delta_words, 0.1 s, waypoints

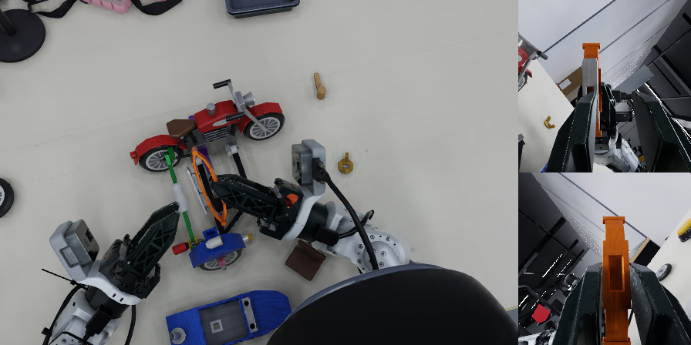R -45 548 185, -89 -36 26, -14 79 60, 18. L -96 540 147, 61 -38 69, 16 -80 -58, 26. Camera 684, 0 94 34, 100 0 0

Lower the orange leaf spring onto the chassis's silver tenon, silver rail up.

R left 3 up 4 near 5 ccw 1 tipleft 1 close 13 L right 2 down 14 away 2 cw 1 tipleft 1 close 1
